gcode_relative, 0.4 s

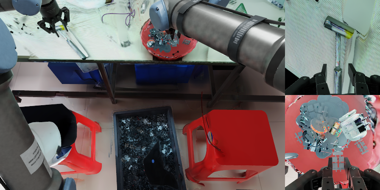R 659 -112 804, 0 0 -100, 27 -96 0, 24. L 703 392 771, 0 0 -100, 69 -72 0, 42. Camera 77 1 1463, 42 2 -91, 3 -100 -1

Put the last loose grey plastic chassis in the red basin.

T1 G91 G1 X0.0 Y0.0 Z-22.0 A0.0 B0.0 C0.0 S0.4
T2 G91 G1 X0.7 Y-1.0 Z-26.8 A0.0 B0.0 C0.0 S42.3
